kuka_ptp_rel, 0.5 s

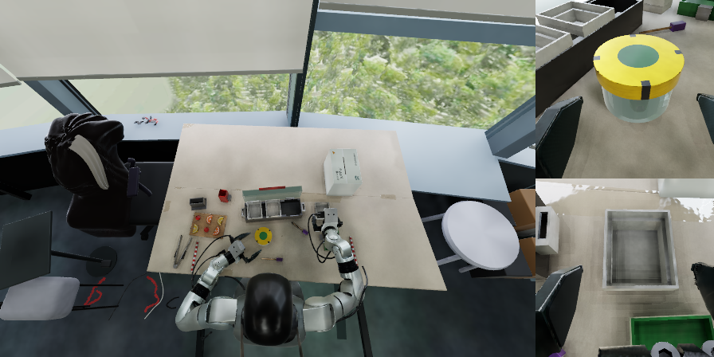R joints -28 -50 6 -9 72 56 -28, 355 -224 58, 76 4 -65, 5 -100 0, 81. L joints 7 49 -14 -23 -32 4 -25, 238 73 48, 57 -78 -25, -80 -60 1, 81. Camera 62 0 1050, 43 2 -90, 3 -100 -1

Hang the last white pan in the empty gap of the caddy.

R: PTP_REL {A1 -1.19, A2 0.61, A3 1.48, A4 2.39, A5 -1.91, A6 -1.15, A7 1.72}
R: GRIP(81.8)
L: GRIP(81.4)
